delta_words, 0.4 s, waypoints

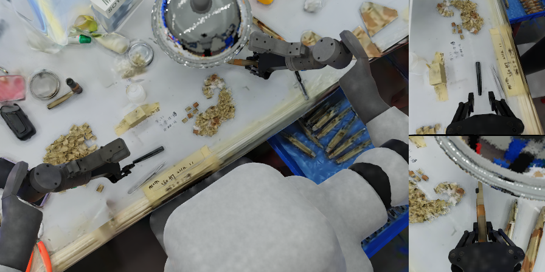R 124 1080 398, -66 73 19, 17 -10 98, 16. L -195 1046 129, 56 78 28, 45 0 -89, 29. Camera 1121, 0 98 18, 100 0 0

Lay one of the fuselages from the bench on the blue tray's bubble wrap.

R right 141 up 19 near 28 tipaway 3 cw 23 tipleft 12 close 16 L open 1
